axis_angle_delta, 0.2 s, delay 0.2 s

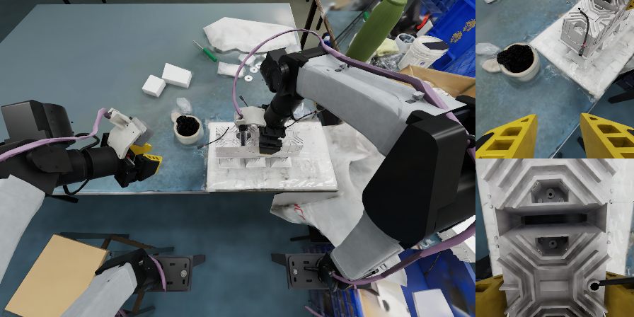R 350 -71 108, 2 24 -97, 100 1 2, 74. L 262 209 173, 52 -49 -70, -71 -70 -3, 40. Camera 58 4 556, 44 -1 -90, -1 -100 0

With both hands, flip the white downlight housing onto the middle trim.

right position: -1.2 0.1 0.3; rotation: 0.35 0.86 -0.38 2.9; gripper: 3.3
left position: -1.0 -0.3 -0.3; rotation: -0.35 0.94 -0.01 3.1; gripper: 4.1
